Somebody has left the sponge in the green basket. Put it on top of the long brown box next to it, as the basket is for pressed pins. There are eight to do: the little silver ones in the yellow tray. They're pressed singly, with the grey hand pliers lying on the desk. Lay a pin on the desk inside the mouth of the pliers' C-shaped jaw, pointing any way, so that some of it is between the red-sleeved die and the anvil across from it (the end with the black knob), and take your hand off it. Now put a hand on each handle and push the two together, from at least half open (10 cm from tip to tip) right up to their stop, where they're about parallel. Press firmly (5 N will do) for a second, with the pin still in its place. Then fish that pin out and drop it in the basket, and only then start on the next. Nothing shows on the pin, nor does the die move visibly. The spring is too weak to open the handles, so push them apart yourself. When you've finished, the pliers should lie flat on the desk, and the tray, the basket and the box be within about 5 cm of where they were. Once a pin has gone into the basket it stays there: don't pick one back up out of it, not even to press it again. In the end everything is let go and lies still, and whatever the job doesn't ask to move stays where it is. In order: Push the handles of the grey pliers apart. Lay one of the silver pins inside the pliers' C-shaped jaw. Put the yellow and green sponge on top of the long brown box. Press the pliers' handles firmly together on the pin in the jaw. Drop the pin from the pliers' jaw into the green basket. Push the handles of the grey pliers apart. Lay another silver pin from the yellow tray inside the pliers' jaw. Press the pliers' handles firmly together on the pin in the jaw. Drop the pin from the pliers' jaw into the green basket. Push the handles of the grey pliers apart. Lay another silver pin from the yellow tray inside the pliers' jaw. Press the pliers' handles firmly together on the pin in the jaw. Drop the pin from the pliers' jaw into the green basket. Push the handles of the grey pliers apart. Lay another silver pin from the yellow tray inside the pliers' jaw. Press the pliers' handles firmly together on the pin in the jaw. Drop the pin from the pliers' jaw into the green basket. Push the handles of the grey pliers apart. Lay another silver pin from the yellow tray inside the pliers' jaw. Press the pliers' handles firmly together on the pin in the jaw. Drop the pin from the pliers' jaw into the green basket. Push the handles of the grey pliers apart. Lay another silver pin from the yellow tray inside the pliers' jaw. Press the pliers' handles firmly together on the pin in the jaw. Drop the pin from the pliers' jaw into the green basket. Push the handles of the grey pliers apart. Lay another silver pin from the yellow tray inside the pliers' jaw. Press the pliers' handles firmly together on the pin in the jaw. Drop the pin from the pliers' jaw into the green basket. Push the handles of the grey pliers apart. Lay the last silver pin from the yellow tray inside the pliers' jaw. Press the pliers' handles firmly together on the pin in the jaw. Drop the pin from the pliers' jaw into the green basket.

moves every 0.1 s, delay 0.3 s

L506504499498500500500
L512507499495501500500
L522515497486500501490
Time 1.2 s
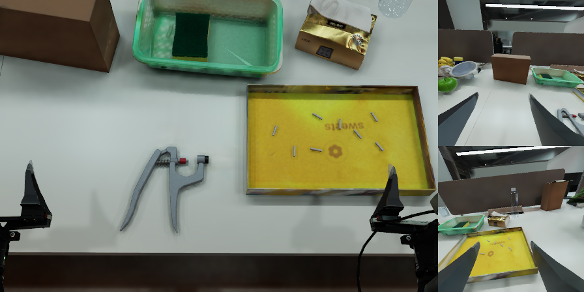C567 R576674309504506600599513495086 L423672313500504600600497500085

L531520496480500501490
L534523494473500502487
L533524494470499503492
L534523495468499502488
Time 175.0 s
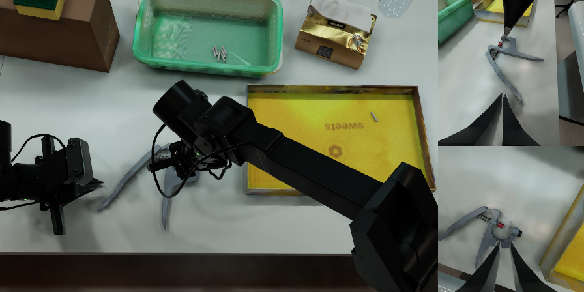C567 R490704322478595521592514536017 L453708314574566516521500402000

R486496482523462521507
R486496480523462520505
R487496479522464519508
R488497479521466518506
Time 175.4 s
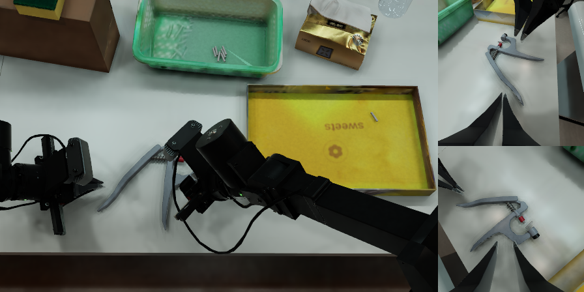C567 R488705313445580525562518577026 L453708314574566516521500402000

R490501483514477513500
R492507487508488507500
R495506493503496503500
R496502497501498502500
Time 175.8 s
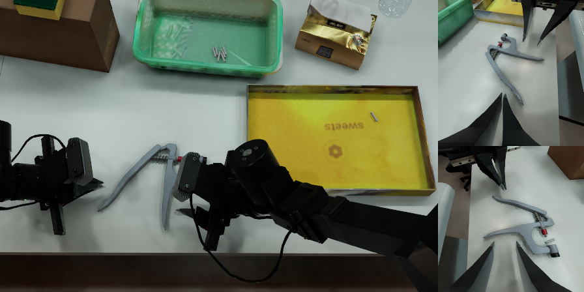C567 R486706306422561513522507597035 L453708314574566516521500402000

R497500500
R497500499
R498500499
R498500499
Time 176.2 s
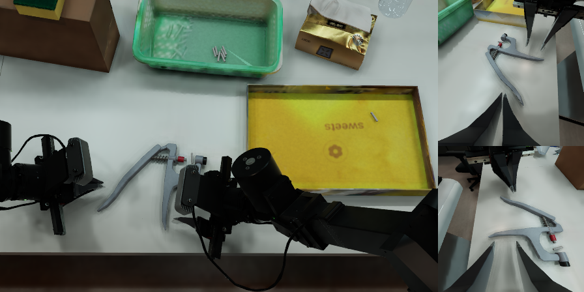C567 R485707304419557511516503599035 L453708314574566516521500402000

R498500499
hold
hold
hold
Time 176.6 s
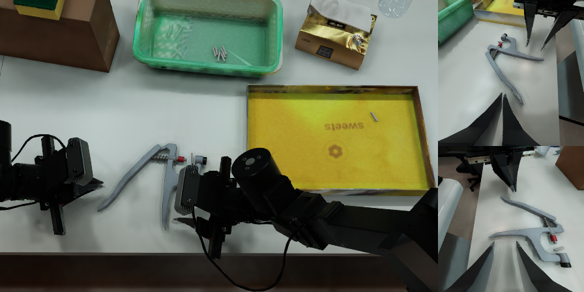C567 R484707303418557511515503599035 L453708314574566516521500402000

R498505500 L502507499
R496510500 L503513499500501500500
R494511500500499500500 L508515497500502499500
R493509501 L512513495500503499500
R495505501 L517507490501507497500
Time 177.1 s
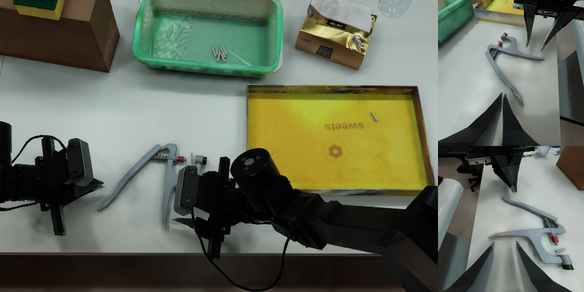C567 R484709303418557510515503599035 L453709314574566516521500402000

R498502501 L519502486501511496500
L523500484500513495500
L524500483499514495500
L521500487499512495500
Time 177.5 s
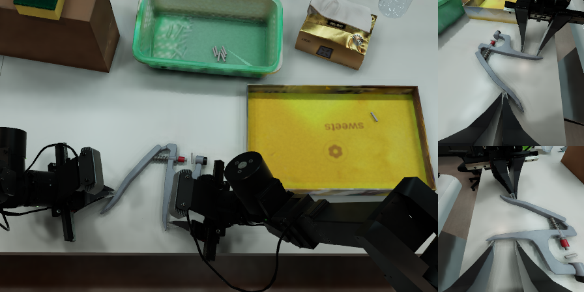C567 R482712303418557509513503599035 L458713311576564512515500401000

L517500490499510496500
R497498499501499501500 L512499492499507496500
R494495498501498502500 L509498492498505496500
R493494497501497503500 L508497492498503496500
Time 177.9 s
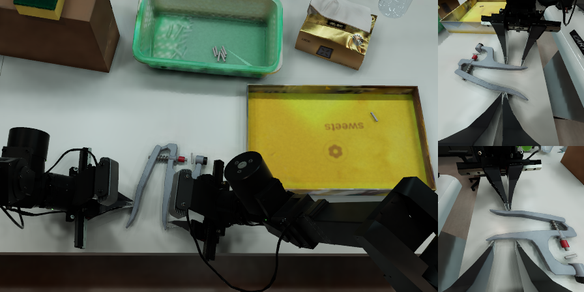C567 R482712303418556509513503599035 L466712307581559500500500400000

R491493496501497504500 L509496491497503495500
R491493496501497504500 L508496492498503495500
R492493496501497504500 L508496492498503495500
R492493496501496504500 L508497492498503495500
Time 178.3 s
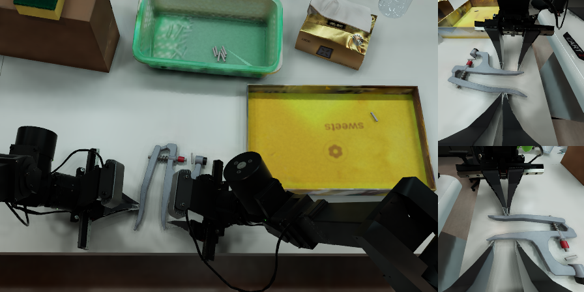C567 R481712303418556509513503599035 L468712305582557496496500400000

R492492496501496504500 L508497492497502495500
R492492496501496504500 L508496492497502496500
R492492496501497504500 L508496492498503496500
R492492496501497504500 L508497492498503496500
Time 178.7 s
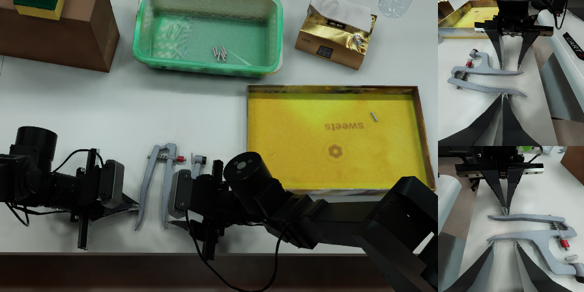C567 R481712303418556509513503599035 L468712305582557496495500400000

R492492496501496504500 L508497492498503496500
R492492496502496504500 L508497492497503496500
R492492496502496504500 L508497492497503496500
R492492496501497504500 L508497492497503496500
R492492496501497504500 L508497492498502496500
R492492496501497504500 L508497492498502496500
R492492496502496504500 L508497492498503496500
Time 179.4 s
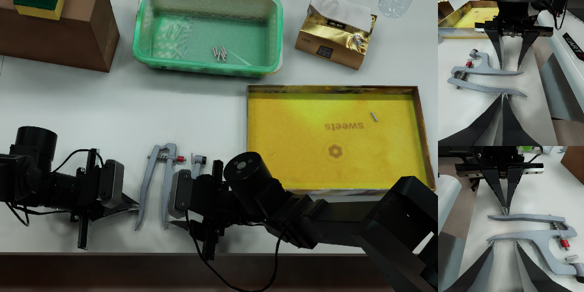C567 R481712303418556509513503599035 L468712305582557496495500400000

R492492496502496504500 L508497492498503496500
R492492496501497504500 L508497492497503496500
R492492496501497504500 L508497492497503496500
R492492496501497504500 L508497492498503496500
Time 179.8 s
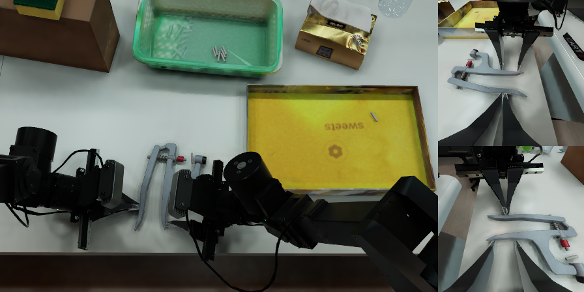C567 R481712303418556509513503599035 L468712305582557497496500400000

R492492496502496504500 L508497492498503496500
R492492496502496504500 L508497492498503496500
R495494497501498503500 L505498495499502498500
R498496499500499501500 L502500497499501499500
R501498500500500500500 L499501498500500501500
R504500500500500499500 L496502500500500502500
R508495500499502499500 L490497498
R512491499498503498500 L484491495
R511483500492513493500 L483486490
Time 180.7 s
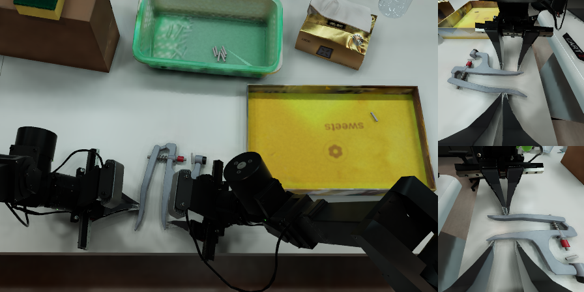C567 R481712303418556509513503599035 L468712305582557496496500400000

R509478501487522488500 L486484487
R507481508482531484492 L492490490
R509489514479536481492 L497497495
R512499519477539479492 L499501498
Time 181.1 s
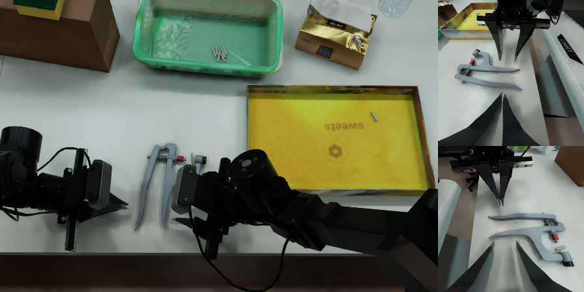C567 R484706303421560514522506597035 L463708304582557497496500400000

R513502521477539480500 L499501499
R514506522477539480494
R515506522477539479500
R515504523478538479494
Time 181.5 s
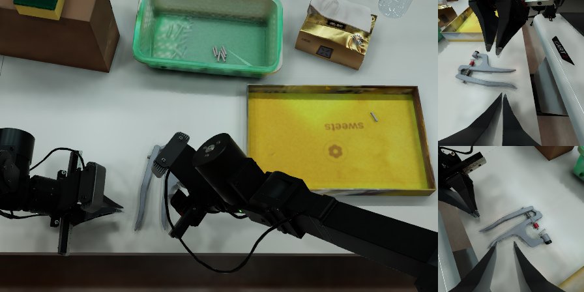C567 R483699310443578527561518577026 L462706302582557496495500400000

R516503523478537479500
R518506524480534481493
R519509524482530482495
R518512517489519487500
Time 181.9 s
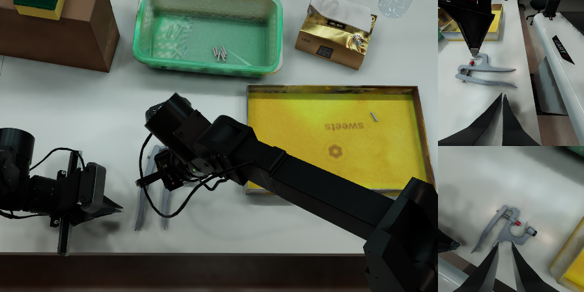C567 R484699320474594523592516537019 L462706302582558496495500400000

R516514510495508492500
R511507504498502496500
R506501502
R505499500
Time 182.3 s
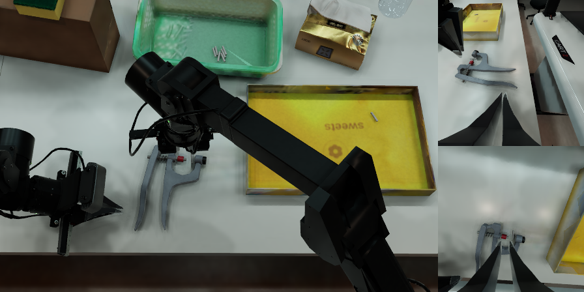C567 R487703330495599510600505505013 L462706302581558496495500400000

R505500499
R505500499
R505500499
R505500499
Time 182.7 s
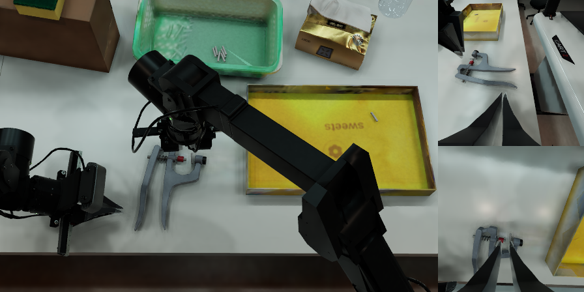C567 R488704331496599509600504504013 L462706302581558496495500400000

R504499500
R503499500
R501500500
hold
hold
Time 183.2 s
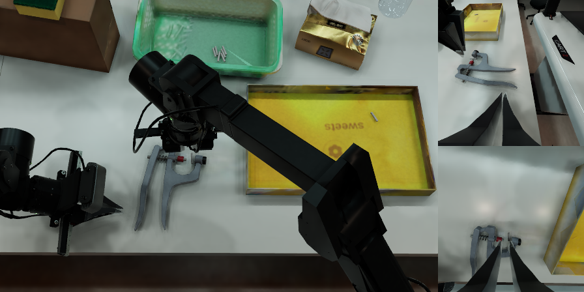C567 R489704331497600509600503503013 L462706302581558496495500400000

R501504500500503500500
R502509501500505500500
R503516501500506500500
R502519502501506501500
R500517502501505501500
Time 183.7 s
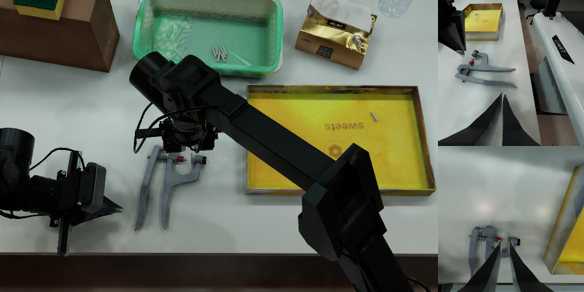C567 R489705330498600509600502502013 L462706302581558496495500400000

R498513503502503501500
R497506502
R498503501
R498502500500501501488
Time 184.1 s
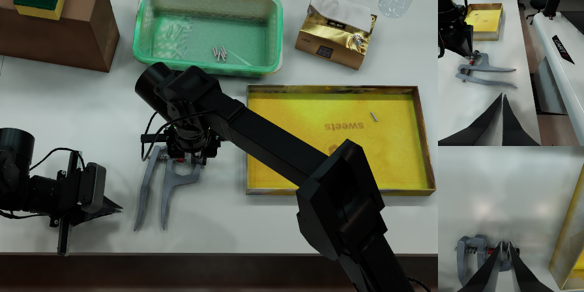C567 R491712331499600509600501497013 L462706302581558496495500400000

R498502500500501501488
R499502499
hold
R499502499
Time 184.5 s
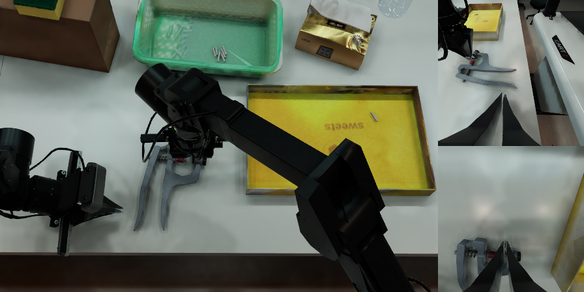C567 R490713331499600510600502496003 L462706302581558496495500400000

hold
hold
hold
R499494502
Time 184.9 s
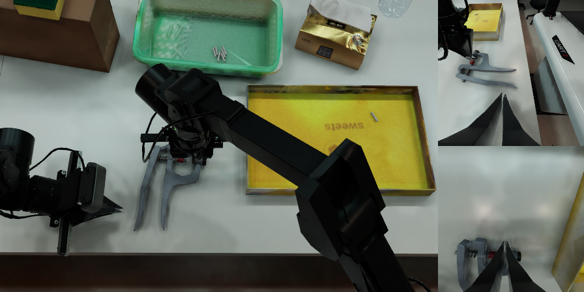C567 R490713331499599510600502496003 L462706302581558496495500400000

R498486503
R500475506501499500499 L502500501498495502500
R502466507502499500499 L504499502497491504500
R508455517506497502499 L508499504493479508500
R513446525511494503499 L511499505489469512500
R517456543516492505499 L511499508485460514500
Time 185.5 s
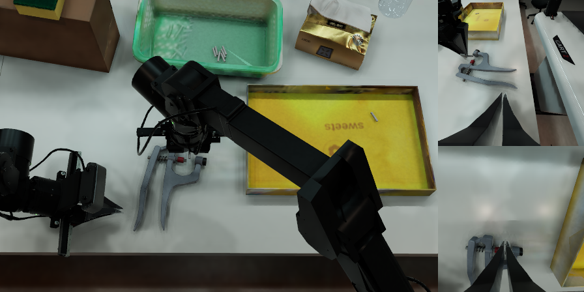C567 R489708333497599511600504496003 L462706302581559498498499400000

R518469557520491506499 L510499510484455515500
R517486566520491507499 L508500509483453516500
R516492568520491507499 L507499509484452516500
R513492570519491507499 L506499509484451517500
